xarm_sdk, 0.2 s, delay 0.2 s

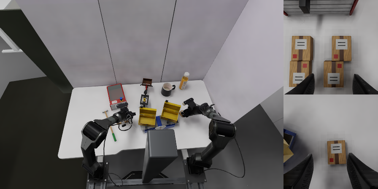R 356 -314 77, 38 31 -87, 50 -86 -9, 45. L 339 133 66, 35 8 -93, 22 -97 0, 50. Camera -127 34 1072, 55 -3 -84, -5 -100 0
right.set_servo_cartesian([356.0, -313.6, 76.9, -174.3, -28.4, 27.3])
right.set_gripper_position(388)
left.set_servo_cartesian([339.4, 133.2, 66.4, -179.9, -20.9, 12.9])
left.set_gripper_position(424)

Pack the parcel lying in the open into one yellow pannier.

right.set_servo_cartesian([368.0, -317.3, 67.3, -173.2, -27.9, 27.9])
right.set_gripper_position(395)
left.set_gripper_position(429)
